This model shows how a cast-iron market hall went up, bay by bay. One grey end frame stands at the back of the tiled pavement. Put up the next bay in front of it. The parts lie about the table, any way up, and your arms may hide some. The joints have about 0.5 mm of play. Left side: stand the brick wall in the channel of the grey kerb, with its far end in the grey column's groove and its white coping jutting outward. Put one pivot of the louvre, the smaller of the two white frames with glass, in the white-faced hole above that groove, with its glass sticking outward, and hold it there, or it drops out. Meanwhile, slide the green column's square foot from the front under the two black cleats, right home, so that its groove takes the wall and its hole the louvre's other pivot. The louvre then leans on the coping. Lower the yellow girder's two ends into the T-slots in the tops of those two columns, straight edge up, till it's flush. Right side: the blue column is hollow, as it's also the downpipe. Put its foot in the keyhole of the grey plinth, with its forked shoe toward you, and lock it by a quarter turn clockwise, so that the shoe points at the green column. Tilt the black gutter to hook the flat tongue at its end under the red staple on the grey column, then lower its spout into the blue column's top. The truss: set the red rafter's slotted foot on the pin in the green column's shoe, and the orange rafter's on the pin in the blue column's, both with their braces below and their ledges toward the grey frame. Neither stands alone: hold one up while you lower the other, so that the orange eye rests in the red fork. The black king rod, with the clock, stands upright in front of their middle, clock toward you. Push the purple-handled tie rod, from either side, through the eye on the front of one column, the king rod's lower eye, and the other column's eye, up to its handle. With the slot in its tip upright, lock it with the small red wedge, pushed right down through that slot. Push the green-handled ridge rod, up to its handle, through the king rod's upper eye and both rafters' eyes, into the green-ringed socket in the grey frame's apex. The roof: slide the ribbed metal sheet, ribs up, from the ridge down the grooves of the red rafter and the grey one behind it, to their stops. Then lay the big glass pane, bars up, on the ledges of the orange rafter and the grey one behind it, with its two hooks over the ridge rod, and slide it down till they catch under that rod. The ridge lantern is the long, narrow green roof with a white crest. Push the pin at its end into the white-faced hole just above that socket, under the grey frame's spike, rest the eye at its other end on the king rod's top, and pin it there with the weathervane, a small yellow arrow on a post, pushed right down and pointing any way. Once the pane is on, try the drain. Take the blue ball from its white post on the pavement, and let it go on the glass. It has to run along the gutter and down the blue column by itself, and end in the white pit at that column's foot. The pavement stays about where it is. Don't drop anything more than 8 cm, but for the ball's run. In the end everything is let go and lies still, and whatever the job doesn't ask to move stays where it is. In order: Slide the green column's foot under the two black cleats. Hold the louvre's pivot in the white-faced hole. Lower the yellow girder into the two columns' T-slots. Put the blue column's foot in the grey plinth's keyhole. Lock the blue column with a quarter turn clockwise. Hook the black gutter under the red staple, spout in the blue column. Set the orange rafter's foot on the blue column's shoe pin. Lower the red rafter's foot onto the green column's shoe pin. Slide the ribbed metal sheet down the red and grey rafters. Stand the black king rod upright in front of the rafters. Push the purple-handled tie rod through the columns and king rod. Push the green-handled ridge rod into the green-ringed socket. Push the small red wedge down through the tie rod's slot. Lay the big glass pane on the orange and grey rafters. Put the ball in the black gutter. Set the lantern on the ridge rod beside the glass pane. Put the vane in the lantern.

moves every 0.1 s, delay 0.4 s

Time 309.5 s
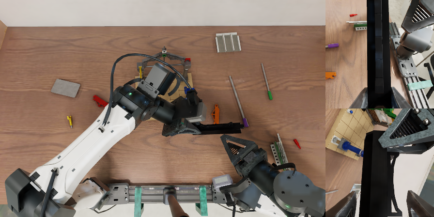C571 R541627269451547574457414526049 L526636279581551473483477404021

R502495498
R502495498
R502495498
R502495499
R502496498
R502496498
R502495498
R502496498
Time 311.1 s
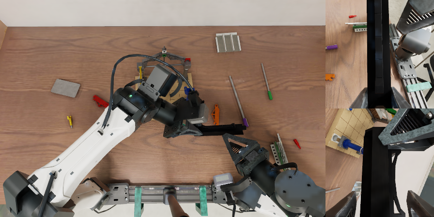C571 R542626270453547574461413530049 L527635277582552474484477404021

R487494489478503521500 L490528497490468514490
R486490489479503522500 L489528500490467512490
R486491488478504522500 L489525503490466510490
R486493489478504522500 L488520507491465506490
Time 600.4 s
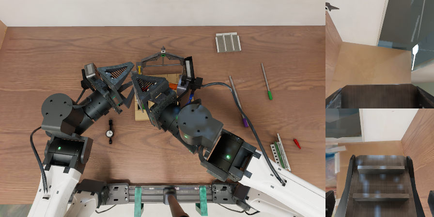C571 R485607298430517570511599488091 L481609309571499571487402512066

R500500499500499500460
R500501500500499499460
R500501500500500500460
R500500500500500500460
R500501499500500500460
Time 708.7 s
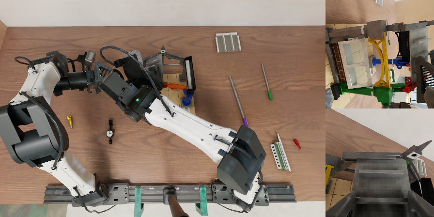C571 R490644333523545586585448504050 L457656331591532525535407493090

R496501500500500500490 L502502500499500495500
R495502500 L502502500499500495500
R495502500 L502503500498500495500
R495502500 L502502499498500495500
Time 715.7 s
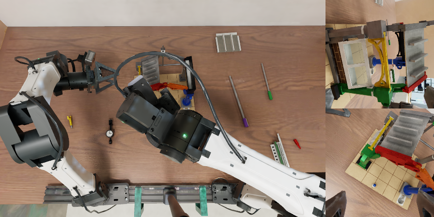C571 R490635296479576562580476556069 L457656331591532525535407493090

R469540492493495500500 L502503500499500495500
R470539492493496500500 L502503499498500495500
R471539491493496501500 L502503499498500495500
R471538491494496501500 L502503499498500495500
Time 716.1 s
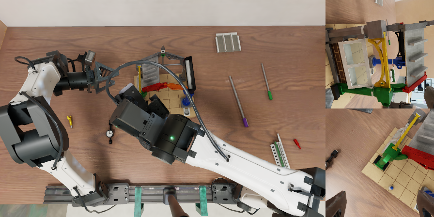C571 R481641294472577557577483562069 L457656331591532525535407493090

R472537490494496501500 L502503500498500495500
R474540489493496500500 L502503500499500495500
R474540488493496501500 L502503500499500495500
R474539488493497502500 L502503499498500495500
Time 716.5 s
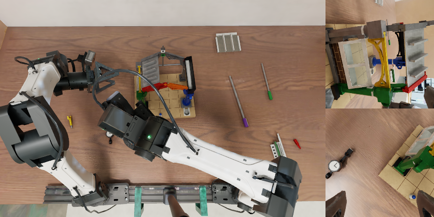C571 R470652292468580550573487567069 L457656331591532525535407493090

R476537487494497501500 L502502499498500495500
R480534488494497501500 L502502499498500495500
R483529489495498501500 L502502500499500495500
R486522491496498502500 L502503500499500495500
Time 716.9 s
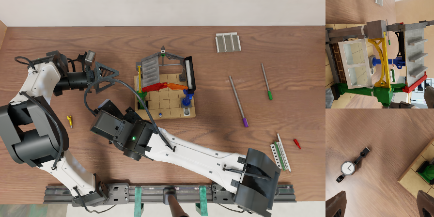C571 R461664290465583543570492571069 L457656331591532525535407493090

R489518492497499501500 L502503500499500495500
R492513494 L502502499498500495500
R493512495498500501500 L502502499498500495500
R492510496 L502503500499500495500
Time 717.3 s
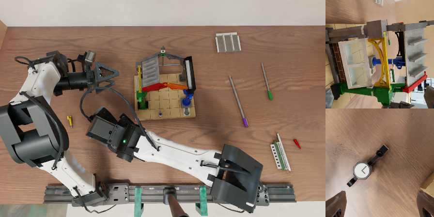C571 R456674287464585538567496574069 L457656331591532525535407493090

R492509496498500502500 L502502500499500495500
R494511496 L502503499498500495500
R493511496 L502502499498500495500
R493510496498500501500 L502502500499500495500
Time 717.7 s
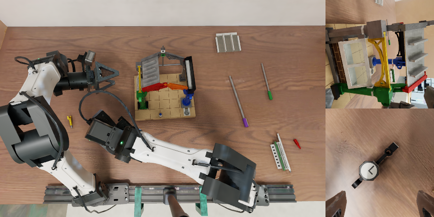C571 R454677285463586535566498575069 L457656331591532525535407493090

R495509496 L502503500499500495500
R495505498 L502502500499500495500
R495501499 L502502499498500495500
R495501499 L502502499498500495500
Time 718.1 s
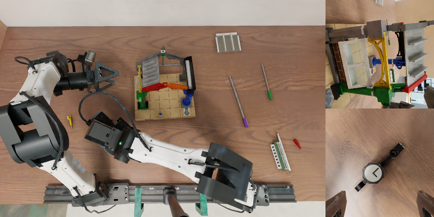C571 R453680284463587534566499575069 L457656331591532525535407493090

R495500499 L502503500499500495500
R496500499 L501503500499500495500
R496500499 L502503500499500495500
R495500499 L502502500499499495500
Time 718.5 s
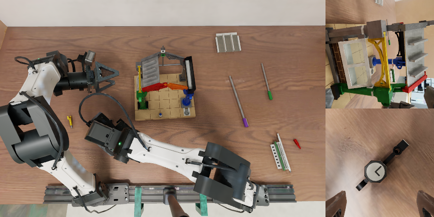C571 R453681284463587533565499576069 L457656331591532525535407493090

R496500499 L502502500498499495500
R496500499 L502502498497499495500
R496500499 L502502497497500494500
R496500499 L502502497497500495500
R496500499 L502502498498500495500
R497501500 L502502499499500495500
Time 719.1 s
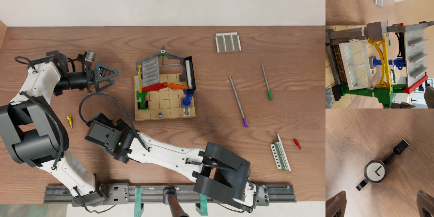C571 R453681284463587533565499576069 L457656331591532525535407492090

R498501500 L502502499499500495500
L502502499499500495500
L502502499498500495500
L502502499498500495500
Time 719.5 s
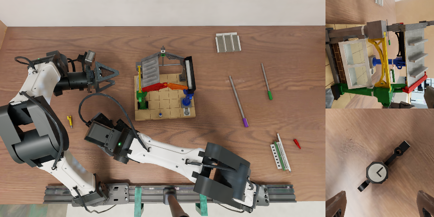C571 R452681284462587533566500576069 L457656331591532525535407493090

L501502500499500496500
L501502500499499496500
L501502500499499496500
L501502499498499496500
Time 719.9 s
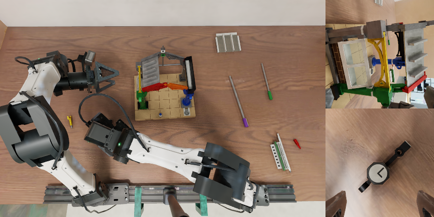C571 R452681284462587533566500575069 L457656331592531525534406493090

L502502498498500496500
L501502498498500496500
R497504502 L501502498498500496500
R496508504 L501503499499499496500
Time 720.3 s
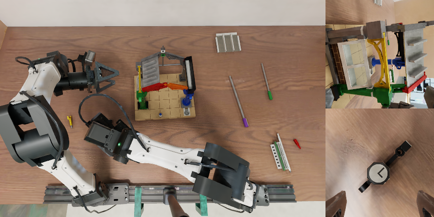C571 R452681284462587533566500575069 L457656331592531525534406492090

R494516506 L501503500499499497500
R493518507501501499500 L501503499498499496500
R493516508 L502502497496499496500
R496509507 L502503497497500496500
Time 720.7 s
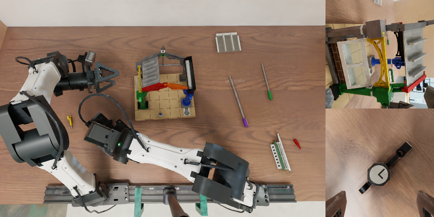C571 R451683284462587533566500575069 L457656331592531525534406492090

R496505507 L501502497497500496500
R496503508 L501502498498500496500
R496505508 L501503500499500497500
R498507508 L501503500499499497500
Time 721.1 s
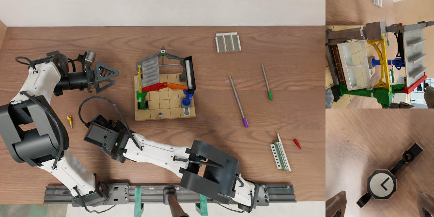C571 R449690285463587532566500575069 L457656331592531525534406492090

R498507508 L501502500498499497500
R500503508 L501502499498499496500
R500502509 L501502498497500496500
R499502509 L501502498497500496500
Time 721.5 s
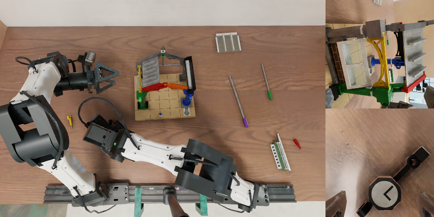C571 R447692285463587532566500575069 L457656331592531525534406492090

R499502509 L501502499498500497500
R501501508 L500502501
R502498508
R502497508
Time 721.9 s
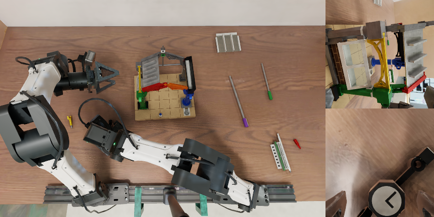C571 R446693286462587533566500575069 L457656331592531525533406493090

R502497508
R502497508
R502497507
R501497505
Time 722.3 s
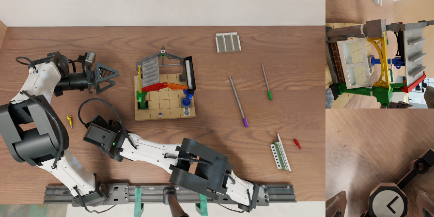C571 R446694286463587532566500575069 L457656331592531525533406493090

R501498505
R501497505
R501497505
R501498505
R501498505
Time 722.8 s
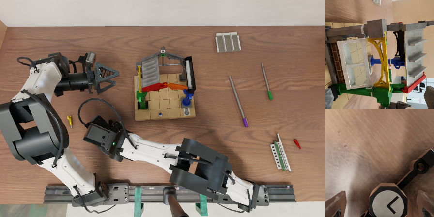C571 R446694286463587532566500575069 L457657331593529524531405494090

R501498505
R501498505
R501498505
R501498504
R501499504
R501499503
R502499503
R502500502
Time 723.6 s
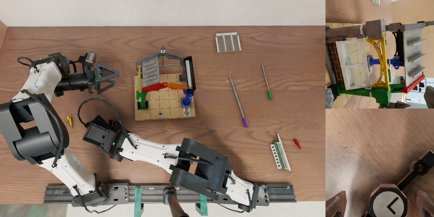C571 R446694286462587533566500575069 L458657331593529524531405494090

R502500502
R502500502
R502500502
R502500502
R502500501
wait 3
R501500500500500500460
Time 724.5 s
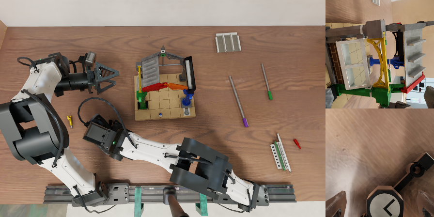C571 R446694287462586533566500575069 L458657331593529524531405494090

R501500500500500499460
R501500500500500499460
R500500500500500500470
R500500499500500500471
R500500500500500500471
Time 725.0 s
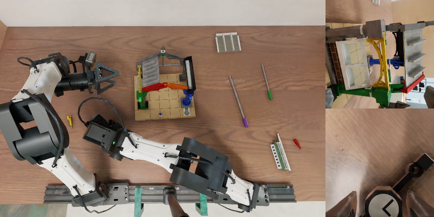C571 R446694287463586534566499575031 L458657331593529524531405494090

R501500499500500500471
hold
hold
hold
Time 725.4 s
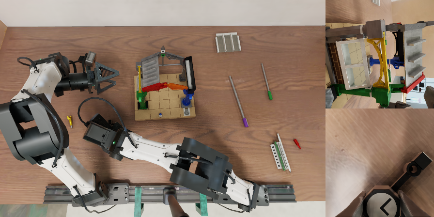C571 R446693287463586534566499575030 L458657331593529524531405494090

hold
L505491501501501501500
L509482502502502501500
L515470501503504502500
L519460500505505503500
L520454499507506504500
L513462498507504504500
L516463496508504504500
L520463493508505505500
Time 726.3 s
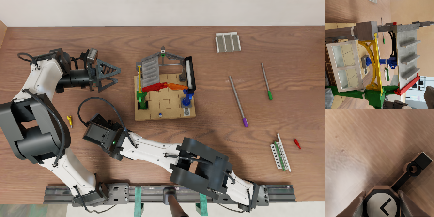C571 R446693287462586534566499575030 L461652332594529521531405493090

L527458491508507505500
L519465492507505505500
R501497499 L521468491509506505500
R501493500 L526471490509507505500
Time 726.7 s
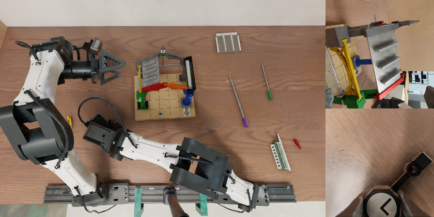C571 R446694287462586534566499575030 L467642332594530517532406487090

R501489500 L532468489510508506500
R501488500 L526471488508506505500
R503472500501500500490 L530465484510508505500
R505456500 L538460481512510505500
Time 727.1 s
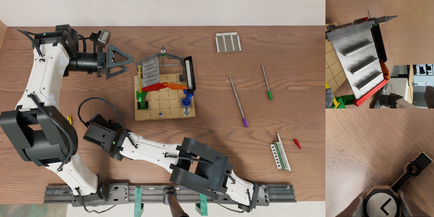C571 R446694287462586534566499575030 L475634332594532511534408479090

R517443502507499504490 L547454475515512505500
R525436505512498507490 L551452469516513504500
R541440505515498506490 L546450465516512503500
R549450505515498504490 L542451464516511502500
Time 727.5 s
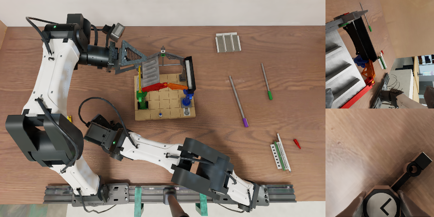C571 R450692286468589532566497575030 L486626329594535504534412468090

R547461505514499501490 L534458465514508502462
R541467505513498500490 L528466466512507501462
R536469505512498501490 L523470469511506501482
R524479506508499500490 L513478479508503501500
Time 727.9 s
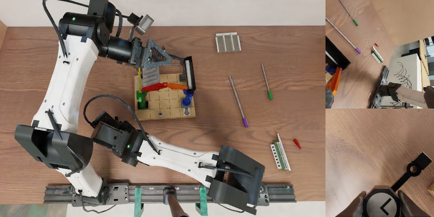C571 R461673285460581542565493576030 L505613320593537493528419449090

R524478506508499501490 L511487480509502500500
R527478504509499501490 L512495477510503499500
R535474503510499501490 L514502470508504500500
R522476504508499501490 L510503475504503501500
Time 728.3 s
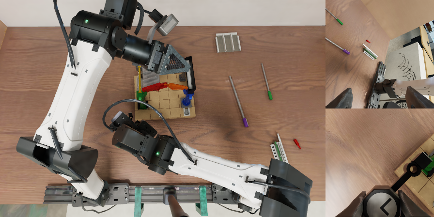C571 R474664286458575550564485575030 L515606311591538487523424440053

R522477505509499501490 L505506482502501502500
R527480504509498500490 L503507485502500501500
R535476503510498500490 L503509484503501501500
R523478504508499501490 L501504485
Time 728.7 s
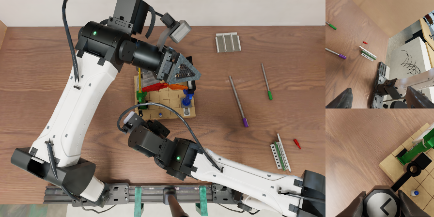C571 R483657286456570556563480575030 L521605304592537485517430431053

R523479503508498500490 L498500490
R528483502507498499490 L496498494
R535478502509498499490 L496499494
R524482501506498499490 L496499494
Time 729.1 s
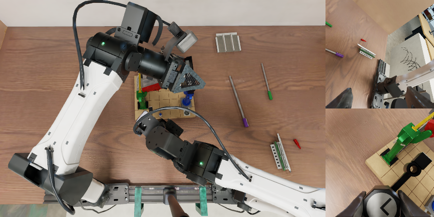C571 R492650287454564562563475573030 L523608302591538483516430430053

R523484500506497499490 L496498494
R526486500506497498490 L496498494
R533481499508497499490 L496498494
R520484498505496499490 L496498494
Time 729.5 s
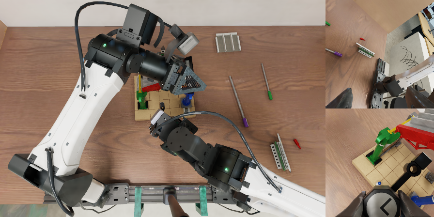C571 R502643288452557567564469571030 L523608301591538483516430430053

R520486497505495498490 L496498494
R523486497505495498490 L496498495
R529481497507495499490 L497497496
R518484496505494500490 L499499498
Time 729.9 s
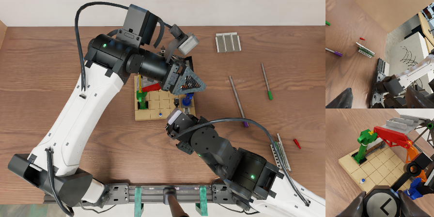C571 R513636288453550573565463567030 L523608301591538483516430430053

R514488496504493499490
R512493496503493498490
R513490496503493498490
R510491495503493499490
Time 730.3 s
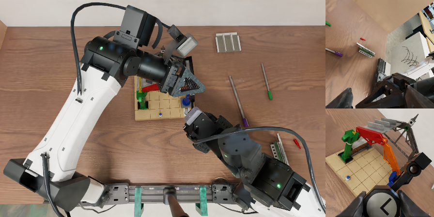C571 R523629289453542577566458563030 L522607300591538485516432429053

R506492495502493499490
R502491495502493500490
R501493495501493500490
R501492495501494500490
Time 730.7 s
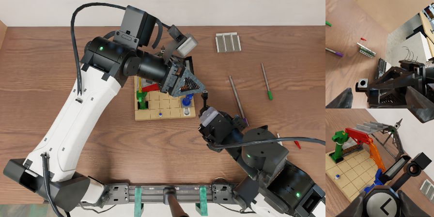C571 R529627289453540579564455562030 L522608300591539485517432429053

R501491495501494501490
R500489495502494501490
R501488495502495501490
R499489494502495501490
